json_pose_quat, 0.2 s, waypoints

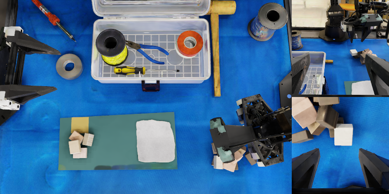R -104 -240 98, 0 0 -100, 96 27 0, 46. L -6 187 287, -2 -100 1, -100 2 3, 63. Camera -159 6 785, 20 1 -98, 1 -100 -1
{"right": {"position": [-0.104, -0.240, 0.098], "rotation": [0.000, -0.604, -0.797, 0.002], "gripper": 0.046}, "left": {"position": [-0.006, 0.187, 0.287], "rotation": [0.516, 0.497, -0.496, 0.490], "gripper": 0.063}}

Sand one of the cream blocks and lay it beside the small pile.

{"right": {"position": [-0.099, -0.244, 0.092], "rotation": [-0.007, -0.611, -0.792, 0.005]}}
